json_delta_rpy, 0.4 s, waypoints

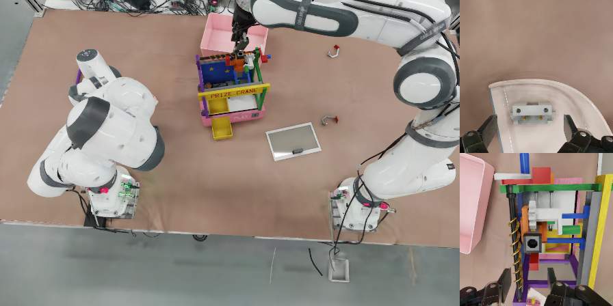R 459 22 368, -2 23 -97, -97 -23 -4, 45. L 305 538 75, -10 7 -99, 63 78 -1, 78. Camera -207 10 1090, 32 1 -95, 5 -100 1

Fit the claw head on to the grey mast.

{"right": {"position": {"x": -4.0, "y": 11.5, "z": -16.3}, "rotation": {"roll": 1.5, "pitch": 1.6, "yaw": -0.4}, "grip": 0.53}, "left": {"position": {"x": 1.4, "y": -2.0, "z": -2.2}, "rotation": {"roll": -0.6, "pitch": -0.7, "yaw": 0.7}}}
